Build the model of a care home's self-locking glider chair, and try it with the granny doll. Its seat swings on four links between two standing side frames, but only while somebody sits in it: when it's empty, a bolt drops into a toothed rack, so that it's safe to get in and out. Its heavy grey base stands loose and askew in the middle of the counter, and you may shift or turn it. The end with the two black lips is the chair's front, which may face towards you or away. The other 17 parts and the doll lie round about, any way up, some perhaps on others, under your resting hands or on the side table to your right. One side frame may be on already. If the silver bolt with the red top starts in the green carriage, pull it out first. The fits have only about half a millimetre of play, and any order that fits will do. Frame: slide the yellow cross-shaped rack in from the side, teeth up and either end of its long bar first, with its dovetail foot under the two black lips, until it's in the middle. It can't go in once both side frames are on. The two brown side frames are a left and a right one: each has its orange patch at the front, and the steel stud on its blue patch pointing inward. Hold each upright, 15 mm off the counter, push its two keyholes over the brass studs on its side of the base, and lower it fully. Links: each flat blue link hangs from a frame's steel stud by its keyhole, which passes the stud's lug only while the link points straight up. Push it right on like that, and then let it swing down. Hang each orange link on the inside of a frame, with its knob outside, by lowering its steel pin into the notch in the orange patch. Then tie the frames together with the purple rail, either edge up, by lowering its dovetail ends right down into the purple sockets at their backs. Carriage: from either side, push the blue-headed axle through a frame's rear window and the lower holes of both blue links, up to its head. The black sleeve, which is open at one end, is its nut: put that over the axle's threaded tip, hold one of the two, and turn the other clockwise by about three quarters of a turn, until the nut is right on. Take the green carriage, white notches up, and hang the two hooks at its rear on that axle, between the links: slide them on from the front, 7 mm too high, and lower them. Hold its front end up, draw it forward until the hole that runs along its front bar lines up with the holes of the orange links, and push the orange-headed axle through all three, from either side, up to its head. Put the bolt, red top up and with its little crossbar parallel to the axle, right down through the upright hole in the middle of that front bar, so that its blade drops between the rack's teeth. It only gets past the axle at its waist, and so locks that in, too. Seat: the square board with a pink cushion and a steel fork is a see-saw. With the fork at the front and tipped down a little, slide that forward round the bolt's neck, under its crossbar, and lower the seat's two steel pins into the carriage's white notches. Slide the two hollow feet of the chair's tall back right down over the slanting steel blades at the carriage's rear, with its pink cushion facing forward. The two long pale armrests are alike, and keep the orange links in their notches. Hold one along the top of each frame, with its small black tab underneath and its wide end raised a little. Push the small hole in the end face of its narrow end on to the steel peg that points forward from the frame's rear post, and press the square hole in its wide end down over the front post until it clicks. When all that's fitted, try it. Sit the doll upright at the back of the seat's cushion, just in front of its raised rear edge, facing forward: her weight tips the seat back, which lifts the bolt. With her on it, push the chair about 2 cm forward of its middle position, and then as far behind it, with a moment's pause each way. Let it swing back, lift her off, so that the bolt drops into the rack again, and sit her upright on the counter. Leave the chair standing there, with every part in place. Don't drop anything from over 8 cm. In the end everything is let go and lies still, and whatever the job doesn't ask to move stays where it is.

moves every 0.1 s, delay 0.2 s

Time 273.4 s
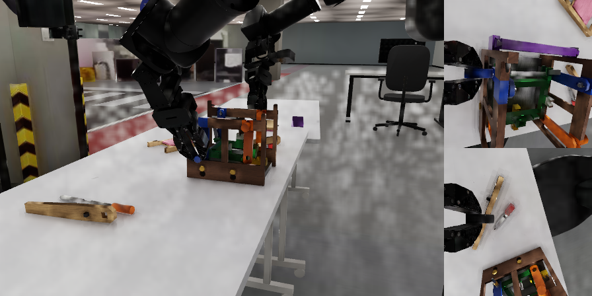C516 R531558543493587452434459436016e590457559 L491566460533585542593479470016e523472379

R488504480495518501490
R487504479495518501490
R488504478494517502490
R488505478494517502490
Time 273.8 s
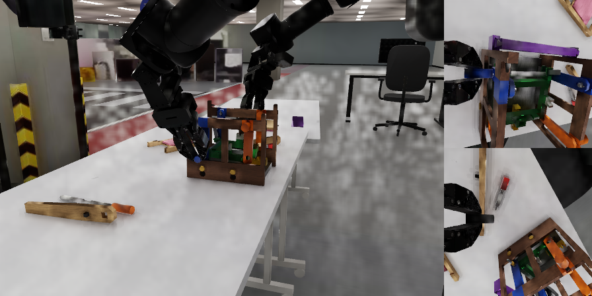C516 R524560536476583450421453460016e601458563 L491566460533585542593479470016e523472379

R487506479494518502490
R487506478494518502490
R487507479495518501490
R488506480495516501490
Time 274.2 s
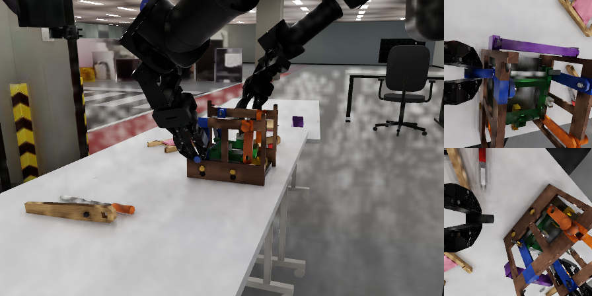C516 R517562528459578452416448487016e607459564 L491566460533585542593479470016e523472379

R490505482495513502490
R492505486496511501490
R496503490498506500490
R496501492498504501490e504507497
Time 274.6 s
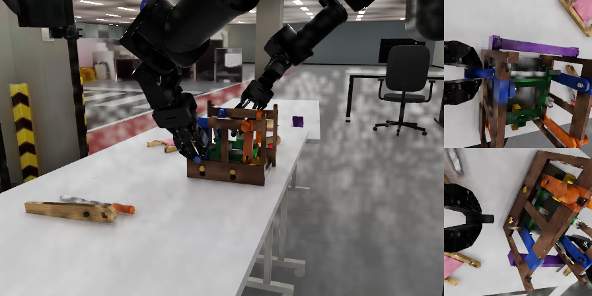C516 R512564522447574458416446510016e610461564 L491566460533585542593479470016e523472379

R494501493498506501490e504508497
R495502492498506501490
R495501492498505501490
R495502494498506500490
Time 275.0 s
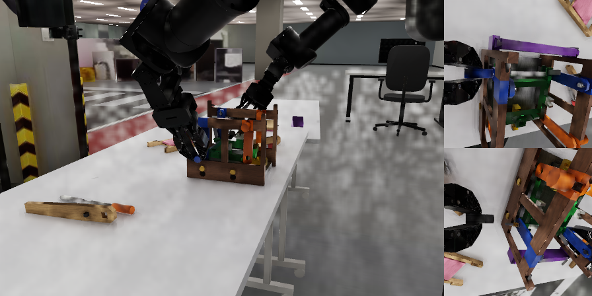C516 R511565519443572461418446518016e611464563 L491566460533585542593479470016e523472379

R495502493498506500490
R496501493499504501490
R498501496
R500500498
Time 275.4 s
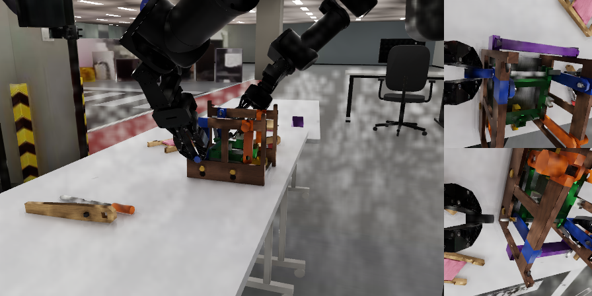C516 R509566517440571464420445526016e610465562 L491566460533585542593479470016e523472379

hold
hold
hold
hold
